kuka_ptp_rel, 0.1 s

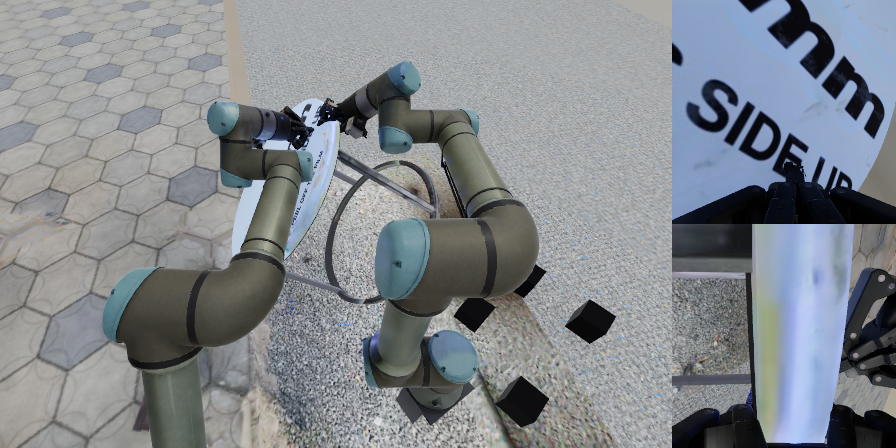R joints 57 -88 94 -127 -53 17, 666 -328 729, 67 29 -68, 36 68 64, 47. L joints 53 -55 62 -148 -122 61, 692 -279 719, 21 -82 -53, 85 -11 51, 1. Camera -69 118 1321, 53 -34 -77, -54 -84 0

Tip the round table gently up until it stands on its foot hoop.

R: PTP_REL {A1 -0.43, A2 -0.05, A3 0.06, A4 0.29, A5 0.43, A6 -0.37}
R: GRIP(32.3)
L: PTP_REL {A1 -0.31, A2 -0.08, A3 0.03, A4 -0.01, A5 0.49, A6 0.07}
L: GRIP(0.4)
